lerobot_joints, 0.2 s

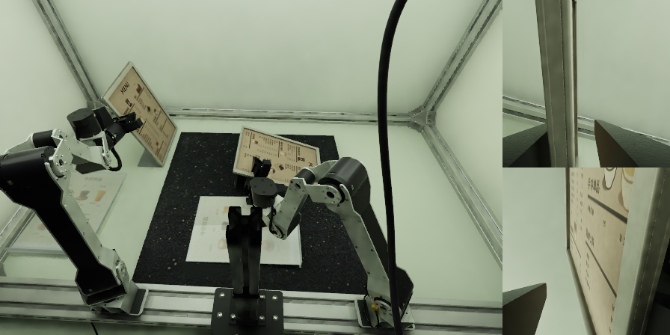R joints 52 128 46 77 39 112, 385 9 90, 97 21 -9, -15 29 -94, 44. L joints 21 104 49 45 25 -14, 487 398 186, 98 -8 -17, -2 -95 31, 22. Camera -158 -11 684, 67 3 -74, 5 -100 0
{"right_j1.pos": 51.5, "right_j2.pos": 127.9, "right_j3.pos": 46.4, "right_j4.pos": 76.8, "right_j5.pos": 39.0, "right_j6.pos": 111.6, "right_grip.pos": 50, "left_j1.pos": 21.3, "left_j2.pos": 103.8, "left_j3.pos": 48.7, "left_j4.pos": 44.9, "left_j5.pos": 24.9, "left_j6.pos": -14.2, "left_grip.pos": 25}

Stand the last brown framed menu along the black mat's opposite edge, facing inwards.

{"right_j1.pos": 51.9, "right_j2.pos": 128.5, "right_j3.pos": 47.8, "right_j4.pos": 78.1, "right_j5.pos": 40.5, "right_j6.pos": 110.6, "right_grip.pos": 25, "left_j1.pos": 22.4, "left_j2.pos": 100.8, "left_j3.pos": 44.5, "left_j4.pos": 42.7, "left_j5.pos": 26.1, "left_j6.pos": -13.6, "left_grip.pos": 41}
